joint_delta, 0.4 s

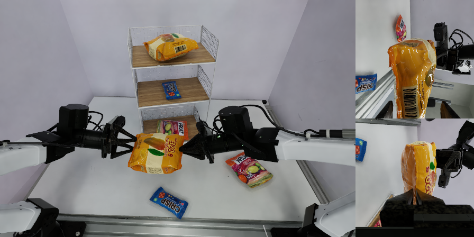R joints 54 82 53 3 -27 78, 190 -8 221, 9 91 -40, 7 39 92, 5. L joints -23 62 34 0 59 -63, 205 157 224, 9 -96 -26, -2 -26 97, 52. Camera -165 7 668, 75 1 -66, 2 -100 1

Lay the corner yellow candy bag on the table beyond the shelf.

R497491502514497499495 L500503494491485500503
